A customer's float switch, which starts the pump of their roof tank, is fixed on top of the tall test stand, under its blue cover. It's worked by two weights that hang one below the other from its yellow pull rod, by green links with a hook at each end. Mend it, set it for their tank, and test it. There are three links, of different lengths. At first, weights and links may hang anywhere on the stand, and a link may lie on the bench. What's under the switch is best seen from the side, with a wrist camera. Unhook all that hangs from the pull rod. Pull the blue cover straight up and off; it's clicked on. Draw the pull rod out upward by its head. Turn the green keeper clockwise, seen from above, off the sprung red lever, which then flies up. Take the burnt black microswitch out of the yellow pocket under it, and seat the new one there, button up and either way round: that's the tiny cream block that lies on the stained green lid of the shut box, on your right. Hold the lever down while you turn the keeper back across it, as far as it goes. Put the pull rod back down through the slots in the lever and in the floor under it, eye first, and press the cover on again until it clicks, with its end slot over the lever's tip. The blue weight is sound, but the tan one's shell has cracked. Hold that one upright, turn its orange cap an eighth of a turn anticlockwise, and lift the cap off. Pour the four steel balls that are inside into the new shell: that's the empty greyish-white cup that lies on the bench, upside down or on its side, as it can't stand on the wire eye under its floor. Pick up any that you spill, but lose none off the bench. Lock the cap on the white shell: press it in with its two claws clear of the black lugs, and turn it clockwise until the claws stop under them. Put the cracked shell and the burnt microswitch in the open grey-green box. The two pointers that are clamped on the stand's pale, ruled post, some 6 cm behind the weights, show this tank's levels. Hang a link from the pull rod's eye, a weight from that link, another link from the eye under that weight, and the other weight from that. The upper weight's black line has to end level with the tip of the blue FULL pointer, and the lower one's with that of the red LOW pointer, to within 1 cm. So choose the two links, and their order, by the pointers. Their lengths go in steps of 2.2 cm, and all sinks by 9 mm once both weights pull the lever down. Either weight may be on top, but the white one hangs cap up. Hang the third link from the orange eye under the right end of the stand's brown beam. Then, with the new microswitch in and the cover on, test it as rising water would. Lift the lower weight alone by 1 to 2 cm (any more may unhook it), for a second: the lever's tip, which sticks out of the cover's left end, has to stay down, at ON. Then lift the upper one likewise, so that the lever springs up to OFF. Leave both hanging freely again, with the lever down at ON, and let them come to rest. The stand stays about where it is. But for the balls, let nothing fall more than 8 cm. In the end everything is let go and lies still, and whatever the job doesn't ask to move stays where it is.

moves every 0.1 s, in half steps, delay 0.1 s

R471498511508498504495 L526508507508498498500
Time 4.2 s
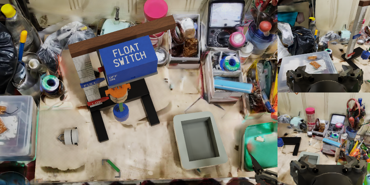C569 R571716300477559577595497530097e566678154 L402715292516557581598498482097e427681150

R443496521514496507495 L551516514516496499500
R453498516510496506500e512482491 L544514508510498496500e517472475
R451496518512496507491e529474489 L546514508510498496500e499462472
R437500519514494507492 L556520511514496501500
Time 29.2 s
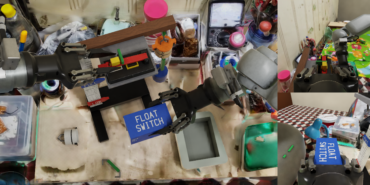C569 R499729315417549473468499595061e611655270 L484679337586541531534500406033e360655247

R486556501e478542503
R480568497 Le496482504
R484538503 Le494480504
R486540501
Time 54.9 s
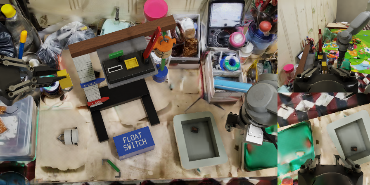C569 R569764319500600504402499521036e620635264 L459668324586540530534499406012e350631224

R540494494
R530492497500502500500
R530492495
R532492497500502500500
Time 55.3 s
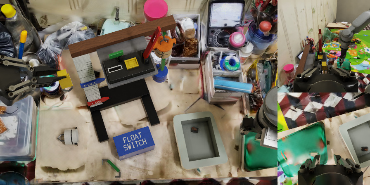C569 R577763317500600504402499522036e623634257 L459668324586540530534499406012e350631224

R526494497
R522496501
R520496501500502500500
R516496501
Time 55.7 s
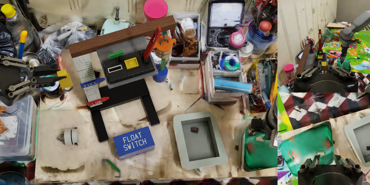C569 R581762316500600503403500523036e625634254 L459668324586540530534499406012e350631224

R514498501
R512498501
R512496501
R512496501
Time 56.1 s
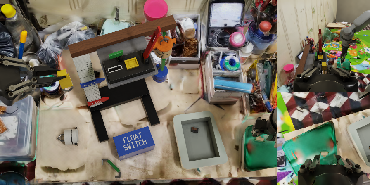C569 R583762315500600503403500523036e625633253 L459668324586540530534499406012e350631224

R508498502
R504498502
R502498504
R502498504
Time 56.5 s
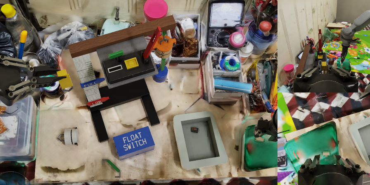C569 R584762315500600503403499523036e625633252 L459668324586540530534499406012e350631224

R502498504
R502498504
R502498504
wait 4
R500514502
R500524502
R500530498
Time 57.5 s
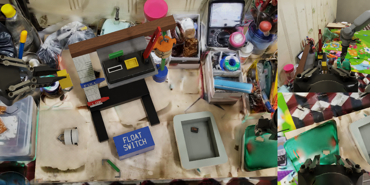C569 R585764316500600504403499524036e625633253 L459668324586540530534499406012e350631224

R500522498498498500500
R500518498
R498516500
R498516498
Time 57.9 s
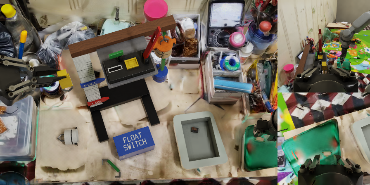C569 R585767316500600503403499523036e624634255 L459668324586540530534499406012e350631224

R498514498
R498514498
R498512498
R498510498
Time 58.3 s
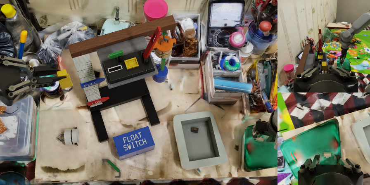C569 R585769316500600503403499523036e624635256 L459668324586540530534499406012e350631224

R498508498
R498506498500500500464
R498504498500500500464
R496504498498500500476
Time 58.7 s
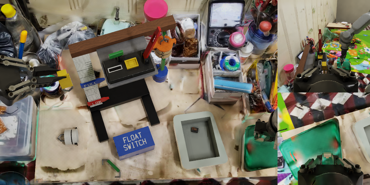C569 R585770316500600503403499523019e623636256 L459668324586540530534499406012e350631224

R496504496498500500482
R498504496500500500482
R498502496500500500482
R498504496
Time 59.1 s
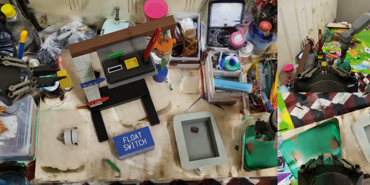C569 R585770317500600503403499523019e624636255 L459668324586540530534499406012e350631224

R498504496
R498504496
R498504496
R498504496
R498502496
R498502496
R498502496
R498502496
R498502496
R498502496
R498502496
R498502496
R498496498514500497490
R498490500530500493490
R497492488534500494490
R495496486534500492490
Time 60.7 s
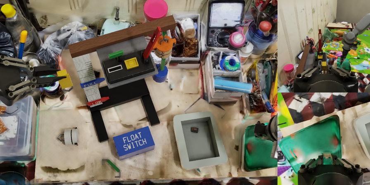C569 R586769318505597522403500523019e626635251 L459668324586540530534499406012e350631224

R493500484534500492490
R493500484534498494490
R495502482534500492490
R497504484534500492490
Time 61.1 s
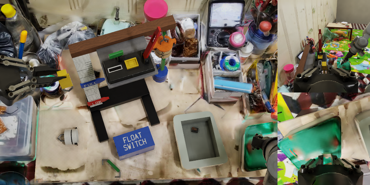C569 R586768318512587549403500524019e627637246 L459668324586540530534499406012e350631224

R491506486534498492490
R493506488534500492490
R491508488532498491490e488556507
R494508490534498492490e486568497
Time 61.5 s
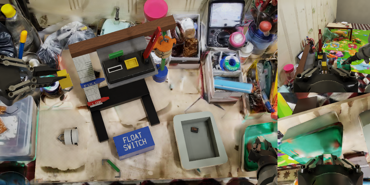C569 R585769315517570569403501522019e625645246 L459668324586540530534499406012e350631224

R498504500536502492490
R494504504536500492490
R504498508540504492490
R508500506542504492490e459616336
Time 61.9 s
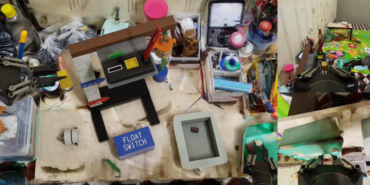C569 R583769314518549585402501520019e623661234 L459668324586540530534499406012e350631224

R514500507526506493490e467576386
R522500505512508497490e481536443
R516500507502506498490
R508500504
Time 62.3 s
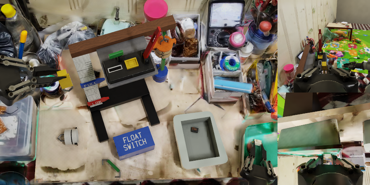C569 R584769315521538590402501522019e619672219 L459668324586540530534499406012e350631224

R504500502
hold
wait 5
R502500500500500500520
R502500500500500500520
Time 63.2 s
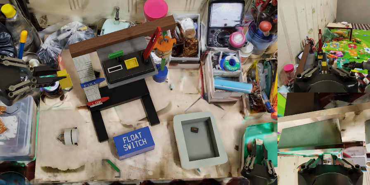C569 R585769315522539590403501523021e619672219 L459668324586540530534499406012e350631224

R500498500502500500517
R498498502502500500505
hold
R496498502
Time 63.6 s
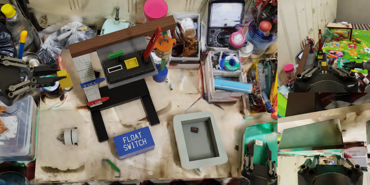C569 R585770315522538590403501524038e619671219 L459668324586540530534499406012e350631224

hold
R498496502
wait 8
R500500500486498503500
R498500498474496507500
R500490504470496507500
R500490504470496507500e526446501
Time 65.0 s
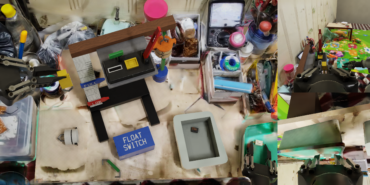C569 R585771314519554582402501522038e622664220 L459668324586540530534499406012e350631224

R500488506470496507500e522450501
R502488506472496507500
R500488508472496507500
R502490506470496507500
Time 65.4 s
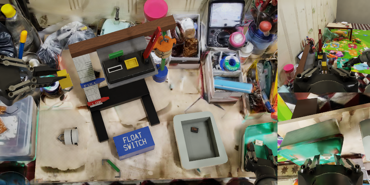C569 R584771313514573567402501519038e627655222 L459668324586540530534499406012e350631224

R500488510472496507500
R504488510472496505500
R502490510484498503500
R504490510
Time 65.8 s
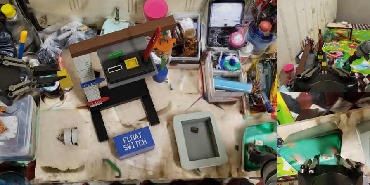C569 R584769314509584553401500517038e628649225 L459668324586540530534499406012e350631224

hold
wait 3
R498504498500504500500
R498504498500510500500
R496504498500508500463
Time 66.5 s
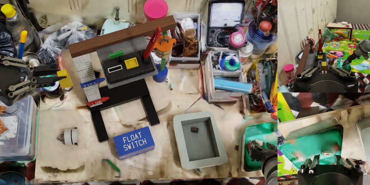C569 R585769314511584553402500519038e628649225 L459668324586540530534499406012e350631224

R494500502500502502463
R498500502502500500475
R500498502502500500482
R500500500500500500482
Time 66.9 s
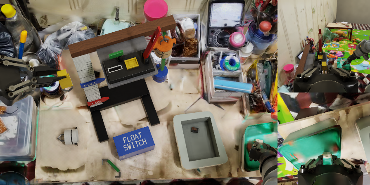C569 R584769314511584553402500521019e628650225 L459668324586540530534499406012e350631224

R498502498500500500482
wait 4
R498474500
R496448500
R480436509498496498490
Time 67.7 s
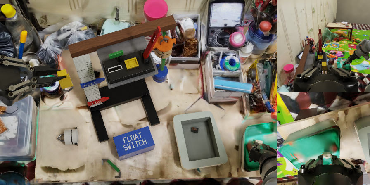C569 R583765313511584552402500521019e628648225 L459668324586540530534499406012e350631224

R459442514498492498490
R431434521498488498490
R419430520496486496490
R405420528498484500490
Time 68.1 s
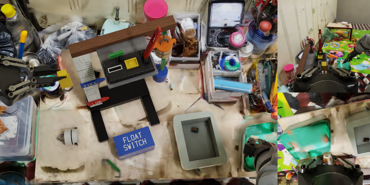C569 R573753315511586550401505514019e628648228 L459668324586540530534499406012e350631224

R407420526496484500490
R411416528496484498490
R407414528498484500490
R407414528498484500490e462574552
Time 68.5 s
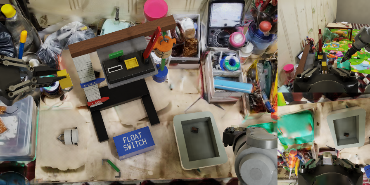C569 R556738318508588546400508503019e624658235 L459668324586540530534499406012e350631224

R409414526498484500490e455568570
R405412528498484500490
R407416526498484498490
R409420522496484498490
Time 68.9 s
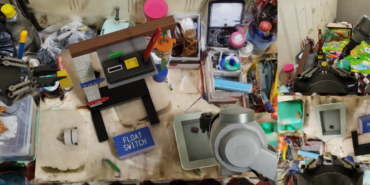C569 R537720323503589545401508492019e616660253 L459668324586540530534499406012e350631224

R423424515492484492490e469336653
R423422517492482490490e450342636
R421422520494482490490e437360611
R421424522496484492490
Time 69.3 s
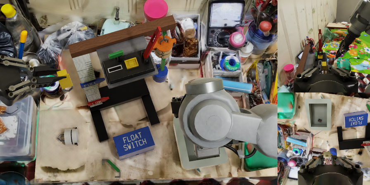C569 R521704326502592540402511481019e608635279 L459668324586540530534499406012e350631224

R421424522496484494490
R417420524496484496490
R417418526496484496490
R422428533498488496490e424412537
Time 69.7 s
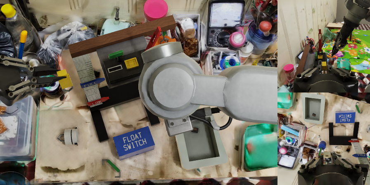C569 R505689329501593536406513469019e594616292 L459668324586540530534499406012e350631224

R426436539498490496490e427422529
R448462534498494498490
R467480529
R479490519500498500490e474454499
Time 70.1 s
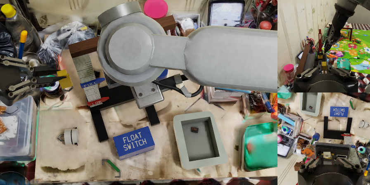C569 R494681335501594535407514465019e583605296 L459668324586540530534499406012e350631224

R485492511e480444491
R501502512
R502512508
R500512508e488466491
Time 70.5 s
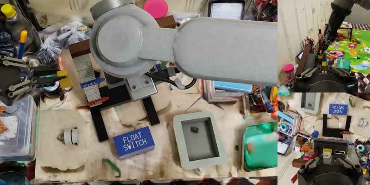C569 R493681337501594535408514464019e580598296 L459668324586540530534499406012e350631224

R498510506e486454489
R506506510
R502510506
R500508506e486470491
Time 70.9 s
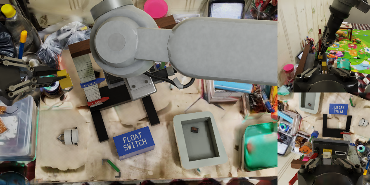C569 R492683338501594535408514464019e578593294 L459668324586540530534499406012e350631224

R498508504e484460489
R504500506
hold
R500496502
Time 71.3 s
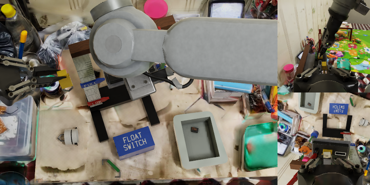C569 R492684338501594535408514464019e577590293 L459668324586540530534499406012e350631224

R500496502
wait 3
R500502500
R500506500
R500508500
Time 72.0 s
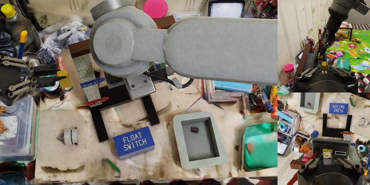C569 R492684338501594535408514464019e577589293 L459668324586540530534499406012e350631224

R500510498498500500490e486480495
R498510498e482476495
R498502504
R498504500506502506490
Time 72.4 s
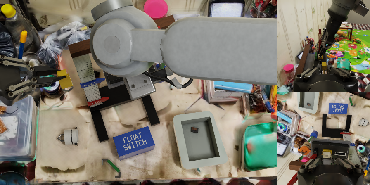C569 R492685339501594534408514464019e577587292 L459668324586540530534499406012e350631224

R498504500511502515490
R500504496513500519490
R502506496513500519490
R502506494511502521490
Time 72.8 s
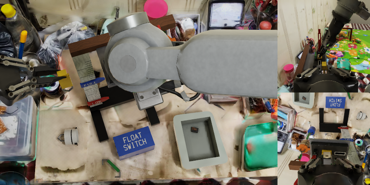C569 R492685339492590542406508466019e582589290 L459668324586540530534499406012e350631224

R502506494511502521490
R502506496507500512490
R500504496
hold
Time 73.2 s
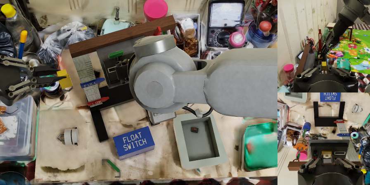C569 R492686338483586548406500467019e589593288 L459668324586540530534499406012e350631224

hold
hold
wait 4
R500502500500500500514
R500502500500500500513
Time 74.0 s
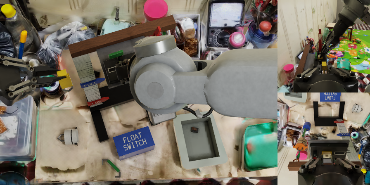C569 R492686338483586548406500467020e590593288 L459668324586540530534499406012e350631224

R500502498500500500511
hold
hold
hold
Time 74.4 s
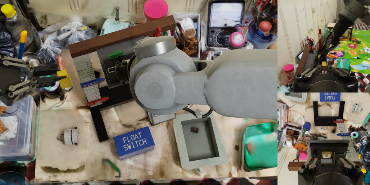C569 R492686338483586548406500467031e590592287 L459668324586540530534499406012e350631224

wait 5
R505474486
R509448472
R509440476496506504505
R513454483490514508505
R514468499485522513511e523510487
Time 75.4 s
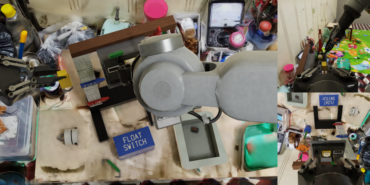C569 R495678332484588544404497472035e593590284 L459668324586540530534499406012e350631224

R514478509481526515509e522518493
R513486513479528515511
R513486519481528515507
R511488523479528515507
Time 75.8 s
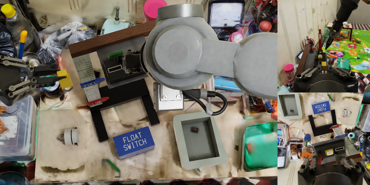C569 R498675333482592534402484492047e596592282 L459668324586540530534499406012e350631224

R509490526479530515500
R506488534481530515500
R506490536479528515500
R504490540479528515500
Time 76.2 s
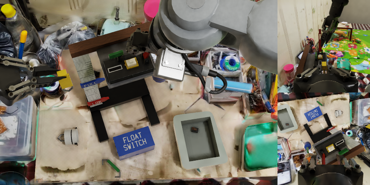C569 R499674337478595522405474515051e597594283 L459668324586540530534499406012e350631224

R504490542479530515500
R500490538481526513500
R498492534483522511500
R481490515492514508500
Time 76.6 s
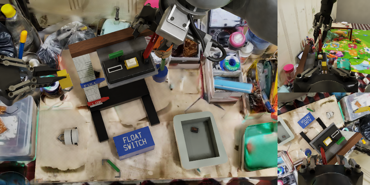C569 R499673344472595513412469537051e595595285 L459668324586540530534499406012e350631224

R468488501498506504500e478480509
R452492488e469476513
R447498486
R445510486
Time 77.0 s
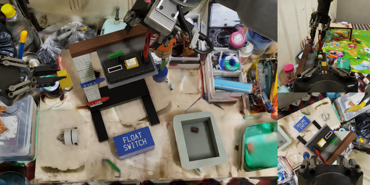C569 R493672343472595513414469541052e592594287 L459668324586540530534499406012e350631224

R449516484
R463514486
R472516489
R476518491
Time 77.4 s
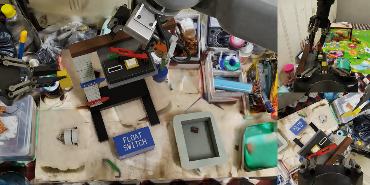C569 R487674342471595513414468540052e588593289 L459668324586540530534499406012e350631224

R480520491
R484518491
R488514493
R492514494
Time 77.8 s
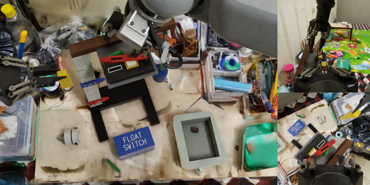C569 R484677341471595513414468540052e586594290 L459668324586540530534499406012e350631224

R494516494
R494518496
R494518496
R494518496
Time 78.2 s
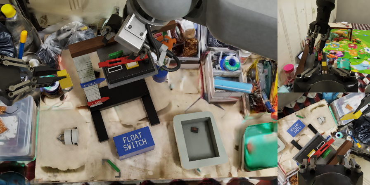C569 R484679341471595513414468540052e586595291 L459668324586540530534499406012e350631224

R496512496
R498508496
R498506496
R498506496
